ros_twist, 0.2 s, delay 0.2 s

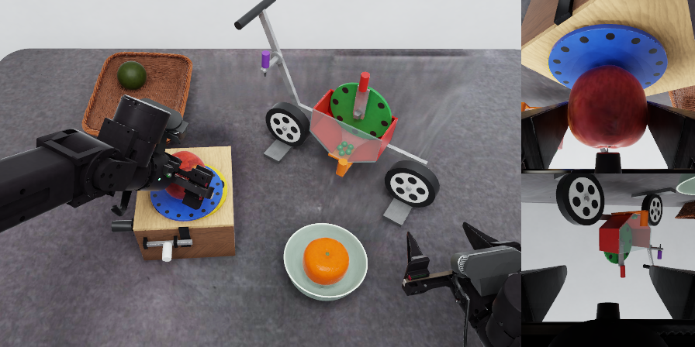R 240 -271 150, 96 19 -18, -20 98 0, 88. L 345 116 153, 56 -31 -77, 49 87 0, 70. Camera -138 0 753, 63 -1 -78, 0 -100 1

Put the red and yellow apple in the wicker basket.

right_twist: {linear: {x: 0.000, y: 0.000, z: 0.000}, angular: {x: 0.00, y: 0.00, z: 0.00}}
right_gripper: {position: 0.088}
left_twist: {linear: {x: 0.021, y: 0.007, z: 0.044}, angular: {x: 0.00, y: 0.02, z: -0.01}}
left_gripper: {position: 0.062}
